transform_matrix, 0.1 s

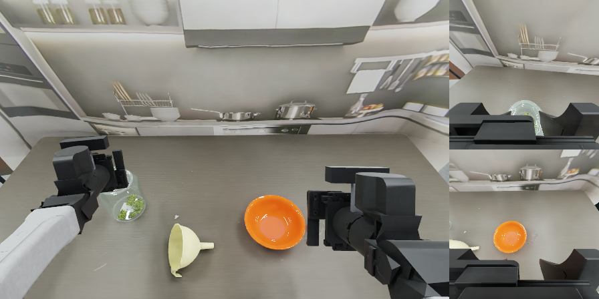R 338 -230 222, 73 -2 -68, -3 -100 0, 74. L 536 298 168, 90 13 -42, 14 -99 0, 59. Camera 94 -16 694, 72 0 -69, -1 -100 0
right matrix: 0.683 -0.030 0.730 0.338 -0.019 -1.000 -0.024 -0.230 0.731 0.003 -0.683 0.222; gripper: 0.074
left matrix: 0.413 0.143 0.899 0.536 0.057 -0.990 0.132 0.298 0.909 -0.003 -0.417 0.168; gripper: 0.059

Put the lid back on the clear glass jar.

right matrix: 0.684 -0.030 0.729 0.338 -0.018 -1.000 -0.024 -0.230 0.729 0.003 -0.684 0.222
left matrix: 0.414 0.143 0.899 0.535 0.057 -0.990 0.131 0.298 0.909 -0.003 -0.418 0.168; gripper: 0.074
